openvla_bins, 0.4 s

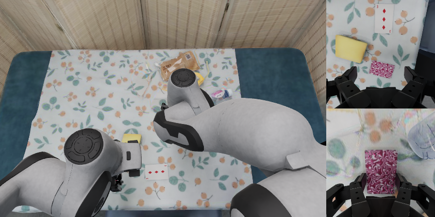R 61 36 902, 2 37 93, 97 23 -11, 52. L -140 189 693, 1 37 93, 9 92 -37, 85. Camera 863, -1 -38 -92

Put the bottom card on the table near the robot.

128 128 128 128 128 128 120 128 128 128 128 128 128 255
